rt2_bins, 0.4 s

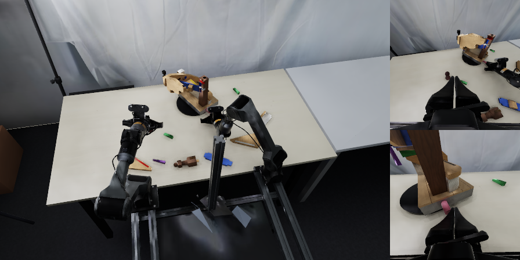R 433 -119 22, 93 3 -36, 3 -100 1, 0. L 241 226 264, 83 -23 -51, -27 -96 -1, 0. Camera -560 166 1146, 62 -12 -78, -18 -98 0

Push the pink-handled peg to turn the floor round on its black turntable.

0 128 127 127 128 128 127 255 128 128 130 132 126 127 255
